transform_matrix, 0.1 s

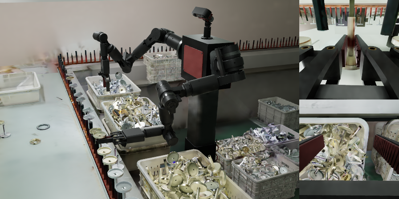R 435 -446 224, -2 -1 -100, -1 -100 1, 86. L 625 213 181, 100 0 1, 0 100 0, 12. Camera 904 1671 935, -33 -88 -34, -94 35 0
right matrix: 1.000 -0.011 -0.022 0.435 -0.012 -1.000 -0.012 -0.446 -0.021 0.013 -1.000 0.224; gripper: 0.086
left matrix: 0.009 -0.002 1.000 0.625 -0.003 1.000 0.002 0.213 -1.000 -0.003 0.009 0.181; gripper: 0.012

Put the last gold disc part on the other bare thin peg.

right matrix: 1.000 -0.012 -0.021 0.435 -0.012 -1.000 -0.013 -0.446 -0.021 0.013 -1.000 0.224
left matrix: -0.002 -0.002 1.000 0.625 -0.009 1.000 0.002 0.213 -1.000 -0.009 -0.002 0.177; gripper: 0.008
